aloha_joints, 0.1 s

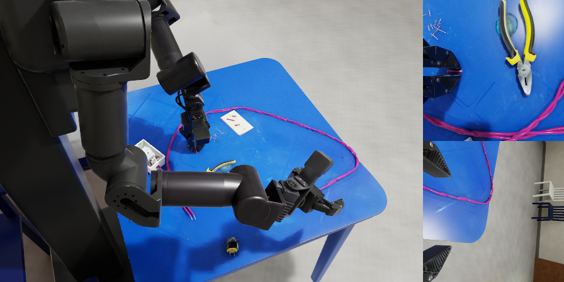R joints 5 -8 -17 -90 8 21 36, 484 -341 159, 79 22 -58, 26 -97 -1, 103. L joints -39 18 -98 -91 4 69 -27, 228 34 16, 0 0 -100, -99 13 0, 11. Camera -17 -745 1040, 23 59 -77, 93 -36 0
[-0.673, 0.308, -1.707, -1.584, 0.065, 1.204, -0.468, 0.11, 0.091, -0.140, -0.303, -1.563, 0.139, 0.360, 0.625, 1.00]

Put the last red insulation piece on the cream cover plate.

[-0.672, 0.307, -1.707, -1.580, 0.064, 1.201, -0.467, 0.00, 0.091, -0.140, -0.303, -1.563, 0.139, 0.360, 0.625, 1.00]
